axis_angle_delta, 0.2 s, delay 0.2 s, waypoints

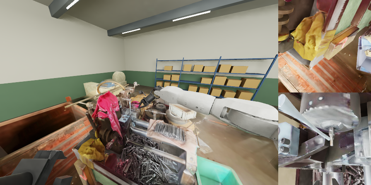R 710 54 146, -5 74 -67, 84 -34 -43, 11. L 271 314 164, 55 -1 -83, -83 0 -55, 89. Base. Camera 142 58 487, 94 0 -35, 0 -100 0

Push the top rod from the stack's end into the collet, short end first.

right position: -0.1 -0.1 -0.4; gripper: 1.1
left position: -0.1 0.0 0.1; rotation: 0.97 -0.25 0.01 0.1
base: 0.0 0.0 -0.1
